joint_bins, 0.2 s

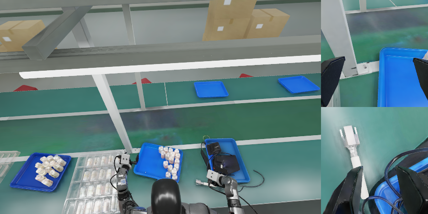R joints 17 -60 -27 -12 9 10 68, 201 -295 99, 41 35 -84, 86 -45 23, 37. L joints -26 31 24 -26 -19 63 -23, 362 214 171, 92 -24 -30, -25 -97 2, 82. Camera -73 20 1116, 67 -2 -74, -6 -100 -3

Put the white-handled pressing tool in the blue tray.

132 132 143 141 106 93 122 113 128 128 128 128 128 128 128 255
